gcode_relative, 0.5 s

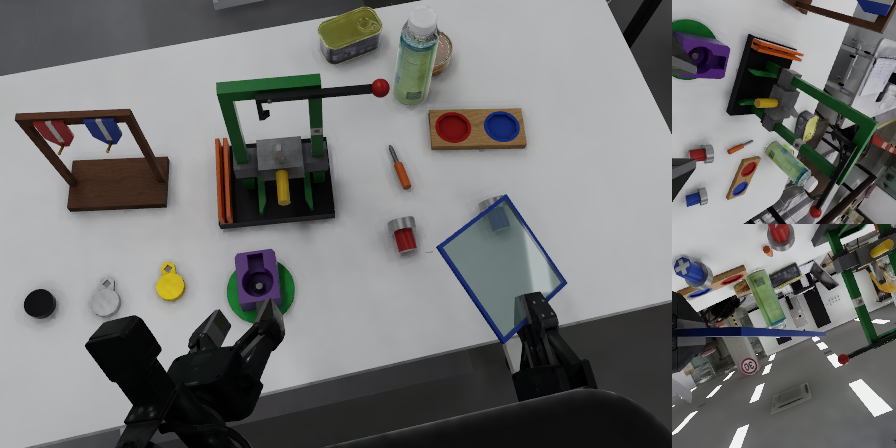R 324 -243 107, 99 6 16, -12 -40 91, 5. L 339 99 198, 79 -37 -48, -10 -86 50, 63. Camera 136 32 900, 39 -6 -92, -16 -99 0

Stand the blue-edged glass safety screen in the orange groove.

T1 G91 G1 X10.7 Y47.1 Z13.2 A4.9 B-3.4 C6.0 S0.0
T2 G91 G1 X-4.3 Y-27.4 Z15.4 A-4.5 B5.8 C-3.6 S54.4
